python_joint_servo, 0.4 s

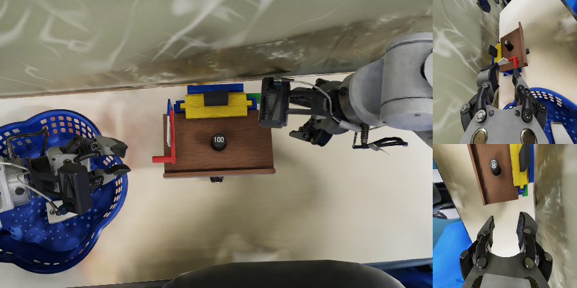R joints 17 -41 0 -103 3 -29 69, 431 -107 222, 13 42 -90, 99 -11 9, 49. L joints -19 -3 34 -115 73 -21 34, 367 187 201, 31 -89 -33, -78 -4 -62, 29. Camera 189 27 908, 28 0 -96, 0 -100 0
right.servo_j([0.293, -0.719, 0.003, -1.791, 0.049, -0.511, 1.206])
right.gripper.move(0.049)
left.servo_j([-0.326, -0.060, 0.588, -1.998, 1.274, -0.363, 0.588])
left.gripper.move(0.029)

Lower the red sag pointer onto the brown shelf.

finish()
